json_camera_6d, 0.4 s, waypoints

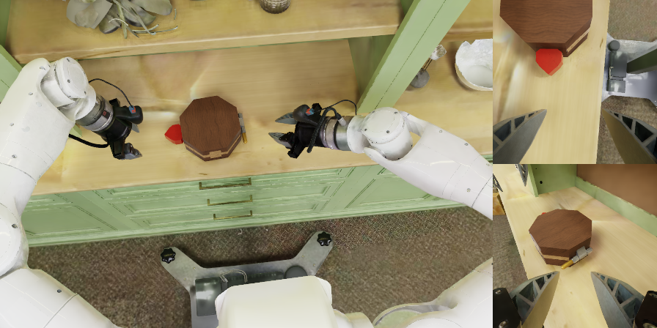R 81 -88 986, -70 -13 70, 46 -83 31, 40. L -276 -54 979, 27 30 92, 19 92 -35, 65. Camera 1233, 0 -34 -94
{"right": {"position": [0.081, -0.088, 0.986], "rotation": [-0.545, -0.540, -0.641, 0.460, -0.832, 0.310], "gripper": 0.040}, "left": {"position": [-0.276, -0.054, 0.979], "rotation": [0.946, -0.265, -0.189, 0.187, 0.917, -0.353], "gripper": 0.065}}

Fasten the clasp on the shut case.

{"done": true}
